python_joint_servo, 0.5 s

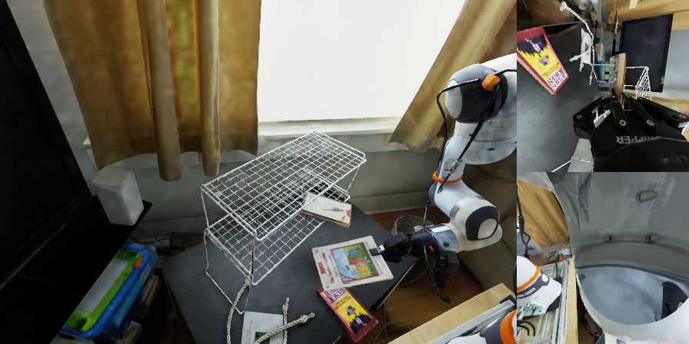R joints -18 60 -26 -124 74 84 -99, 316 -63 237, 25 93 -27, 6 27 96, 12. Camera 47 461 868, 72 -32 -62, -36 -93 7
arm.servo_j([-0.318, 1.049, -0.446, -2.168, 1.290, 1.473, -1.735])
arm.gripper.move(0.012)

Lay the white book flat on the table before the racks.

arm.servo_j([-0.417, 1.213, -0.371, -1.937, 1.389, 1.533, -1.627])
arm.gripper.move(0.000)
